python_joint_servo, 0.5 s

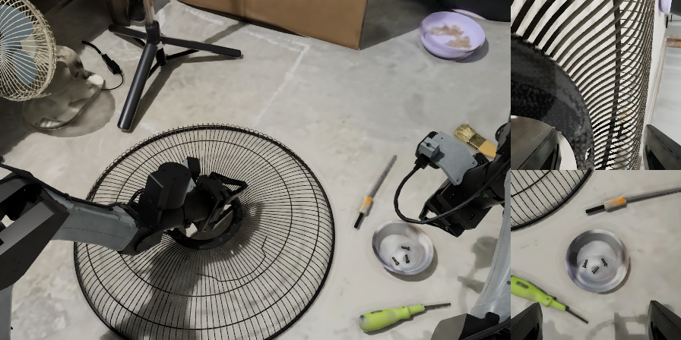R joints -6 123 138 -94 -20 -68, 434 -299 230, 22 33 -92, 89 -46 5, 69. L joints -26 116 54 36 11 -82, 453 52 59, 71 -55 -43, 30 -31 90, 55. Camera -26 -137 879, 55 17 -82, 29 -96 0
right.servo_j([-0.111, 2.145, 2.407, -1.639, -0.358, -1.181])
right.gripper.move(0.069)
left.servo_j([-0.455, 2.032, 0.949, 0.627, 0.186, -1.424])
left.gripper.move(0.055)

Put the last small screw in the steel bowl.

right.gripper.move(0.070)
left.servo_j([-0.448, 1.992, 0.961, 0.336, 0.188, -1.413])
left.gripper.move(0.056)
